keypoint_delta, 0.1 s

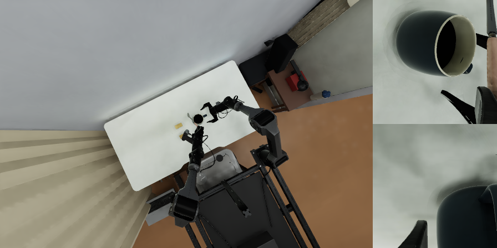R 143 990 122, -58 76 -29, 44 0 -90, 99. L 79 868 22, 11 74 67, 28 -67 69, 12. Camera 1048, 0 100 6, 100 0 0

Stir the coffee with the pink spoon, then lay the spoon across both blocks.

R500500500498500504502500496 L499467519525500491539485506
